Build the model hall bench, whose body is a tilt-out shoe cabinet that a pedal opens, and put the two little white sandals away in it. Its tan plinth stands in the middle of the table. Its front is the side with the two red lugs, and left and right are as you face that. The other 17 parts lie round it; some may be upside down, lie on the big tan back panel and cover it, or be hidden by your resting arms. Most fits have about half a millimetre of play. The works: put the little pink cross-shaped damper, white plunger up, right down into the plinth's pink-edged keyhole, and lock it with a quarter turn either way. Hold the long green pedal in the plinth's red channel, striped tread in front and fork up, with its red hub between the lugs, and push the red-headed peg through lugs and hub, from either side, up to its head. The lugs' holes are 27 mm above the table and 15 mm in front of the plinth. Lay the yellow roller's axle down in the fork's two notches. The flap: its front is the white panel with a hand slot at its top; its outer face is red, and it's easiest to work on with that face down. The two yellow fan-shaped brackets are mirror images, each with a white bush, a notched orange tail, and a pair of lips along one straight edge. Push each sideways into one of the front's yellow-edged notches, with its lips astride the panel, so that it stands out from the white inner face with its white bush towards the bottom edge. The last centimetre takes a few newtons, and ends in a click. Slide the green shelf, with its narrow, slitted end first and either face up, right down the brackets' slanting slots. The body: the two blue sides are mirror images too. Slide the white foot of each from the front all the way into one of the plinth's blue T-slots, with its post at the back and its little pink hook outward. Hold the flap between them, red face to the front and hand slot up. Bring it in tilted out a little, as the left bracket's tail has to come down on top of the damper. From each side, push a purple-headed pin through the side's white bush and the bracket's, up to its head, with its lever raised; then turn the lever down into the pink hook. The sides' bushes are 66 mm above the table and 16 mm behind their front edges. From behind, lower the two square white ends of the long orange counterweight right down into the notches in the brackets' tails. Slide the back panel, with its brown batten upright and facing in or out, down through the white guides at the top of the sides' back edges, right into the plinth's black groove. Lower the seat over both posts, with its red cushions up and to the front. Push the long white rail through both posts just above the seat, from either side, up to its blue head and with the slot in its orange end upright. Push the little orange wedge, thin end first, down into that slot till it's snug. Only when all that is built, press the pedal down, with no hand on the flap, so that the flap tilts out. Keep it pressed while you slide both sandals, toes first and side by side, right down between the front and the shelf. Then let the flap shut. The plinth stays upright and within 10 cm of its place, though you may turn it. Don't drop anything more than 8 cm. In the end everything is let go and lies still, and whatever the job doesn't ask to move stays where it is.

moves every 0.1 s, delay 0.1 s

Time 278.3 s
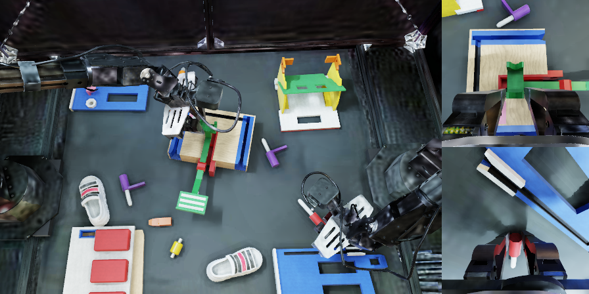C567 R555709287476594524425497434017 L488686341547588489520501598019

L514485507504498504490
L513489504504499509490
L512491503504500508490
L511491503504500505490
L507492505503499501490
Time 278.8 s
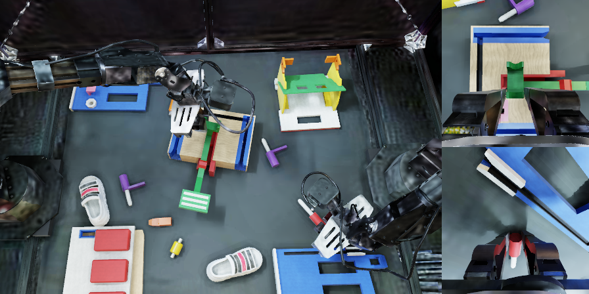C567 R555709287476594524425497434017 L490685341536593492519501598019

L504495504501500500490
L505494503
L505493504
L505492505
L506492505501499497490
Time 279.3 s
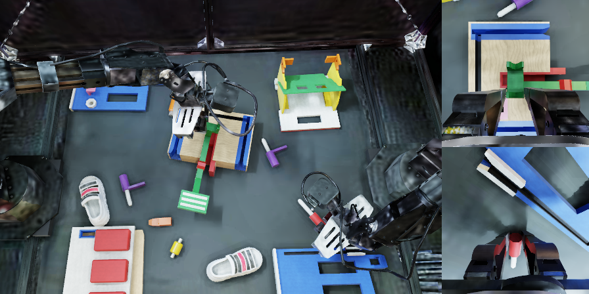C567 R555709287476594524425497434017 L489686341532594493519501598019

L506492504
L506492504
L506493505
L506492505501499497490
L506492505501499497490
L506492505501499497490
L505492505
L506492505
L506492504
L506491504501499497490
L505492505
L506492505501499497490
L505492504
L506492504
L506492504
L506492504
L506492505501499497490
L506491505501499497490
L506491505501499497490
L506492505501499497490
L506492505501499497490
L506492504
L509489506502499496490
L514486508503499495490
L514486509503499496490
L513488507502499496490
L508492504501499497490
L506494502
L504495501500499498490
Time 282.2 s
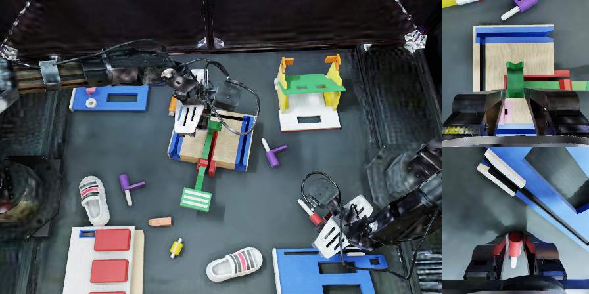C567 R555709287476594524425497434017 L491685342532594495519499598019

L503495501
L504494502
L504494502
L504494502
L504494502
L504495502
L504495503
L504494502
L503494502
L504494502
L504494502
L504494503
L504494502
L503495502
L504495502
L504494502
L504494502
L503496503
L503495502
L503495503
L503495503
L503495502
L504494503
L504495502
L503495502
L504493503501500497490
L505490503502500496490
L503493503502499497490
L502497502502499497490
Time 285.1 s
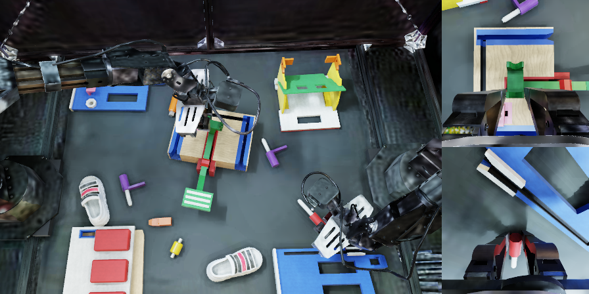C567 R555709287476594524425497434017 L491685342534594495519498598019

L501498501
L501497500
L499500500
L498503499500500500490
L498503499
